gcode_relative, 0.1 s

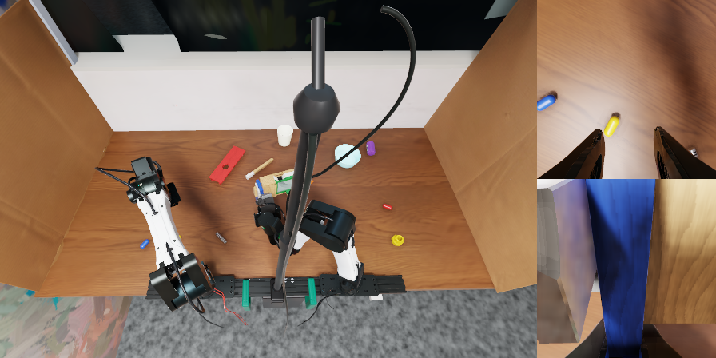R 309 54 67, 90 30 -30, 31 -95 -2, 12. L 240 371 217, 36 18 -92, 46 -89 0, 28. Camera -184 42 995, 55 -2 -84, -2 -100 1

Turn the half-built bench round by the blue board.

T1 G91 G1 X-0.4 Y-0.1 Z0.1 A0.1 B0.0 C-0.2 S0.0
T2 G91 G1 X0.0 Y0.0 Z0.0 A0.0 B0.0 C0.0 S28.5
